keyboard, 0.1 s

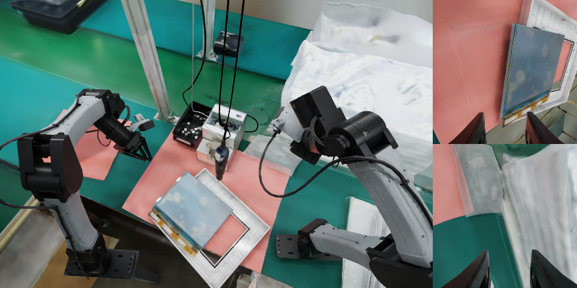R 230 544 352, 11 82 57, 51 -53 67, 33. L -231 723 395, 57 77 -28, 67 -64 -38, 32. Camera 858, 0 85 52, 100 0 0

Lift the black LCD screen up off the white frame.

R> a1 s2 q1 l1 x1 L> d6 f6 s2 k1 e1 l1
